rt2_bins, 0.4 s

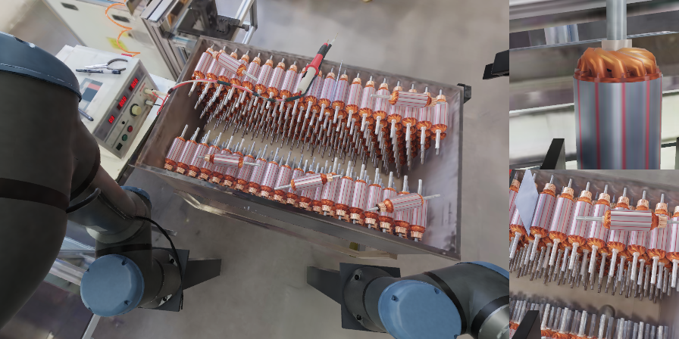R 373 -375 484, 51 -2 -86, -3 -100 1, 88. L 40 666 210, 0 0 -100, 94 -34 0, 66. Camera 82 -8 793, 34 7 -94, 8 -100 -4

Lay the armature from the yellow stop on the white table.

0 128 128 128 128 128 128 0 128 127 131 129 128 128 232
